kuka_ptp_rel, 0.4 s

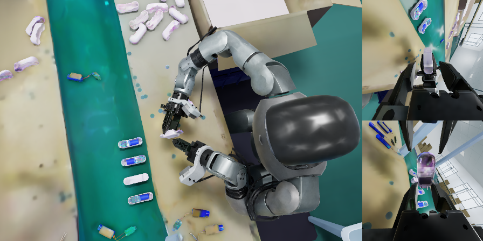R joints -48 -64 67 20 -1 -54 -13, 289 -86 118, 46 88 -10, 58 -22 78, 25. L joints -42 14 -42 -42 -100 -31 92, 255 -34 159, 59 -50 -63, 54 -34 77, 49. Camera 266 48 864, -3 -21 -98, -99 16 0

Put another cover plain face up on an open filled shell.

R: GRIP(0.0)
L: PTP_REL {A1 -1.01, A2 0.19, A3 -5.24, A4 -2.39, A5 2.82, A6 -9.15, A7 0.00}
L: GRIP(50.0)
